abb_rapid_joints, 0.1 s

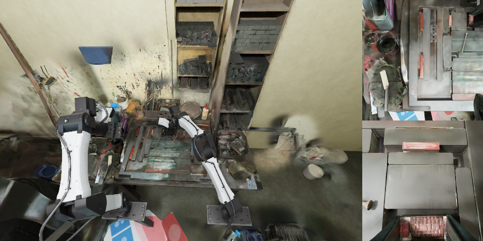R joints 29 156 139 -49 -33 -54, 478 114 27, 3 64 -77, 100 -1 4, 41. L joints 14 76 98 -83 7 12, 275 305 316, 49 0 -87, 0 -100 0, 98. Camera -109 -42 885, 63 4 -78, 4 -100 -1
T_ROB_R: MoveAbsJ [29.2,155.5,138.8,-49.2,-32.9,-53.6], vmax, fine, tool0;
T_ROB_R: g_MoveTo 40.8;
T_ROB_L: MoveAbsJ [13.6,76.1,97.8,-83.1,6.5,11.8], vmax, fine, tool0;
T_ROB_L: g_MoveTo 98.2;

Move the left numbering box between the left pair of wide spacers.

T_ROB_R: MoveAbsJ [29.4,155.8,139.1,-49.5,-33.1,-53.9], vmax, fine, tool0;
T_ROB_R: g_MoveTo 30.6;
